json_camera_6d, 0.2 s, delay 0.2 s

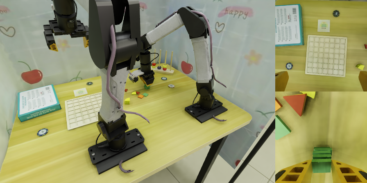R 53 -48 860, 8 80 60, -47 -50 73, 24. L -250 -172 549, -25 51 82, 87 -26 43, 94. Camera 474, 0 -83 -56
{"right": {"position": [0.053, -0.048, 0.860], "rotation": [-0.879, 0.341, -0.334, -0.470, -0.499, 0.728], "gripper": 0.024}, "left": {"position": [-0.250, -0.172, 0.549], "rotation": [-0.431, -0.820, 0.377, 0.867, -0.261, 0.425], "gripper": 0.094}}

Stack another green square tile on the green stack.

{"right": {"position": [0.052, -0.051, 0.859], "rotation": [-0.880, 0.338, -0.335, -0.470, -0.506, 0.723], "gripper": 0.041}, "left": {"position": [-0.250, -0.172, 0.549], "rotation": [-0.431, -0.820, 0.377, 0.867, -0.260, 0.425], "gripper": 0.094}}
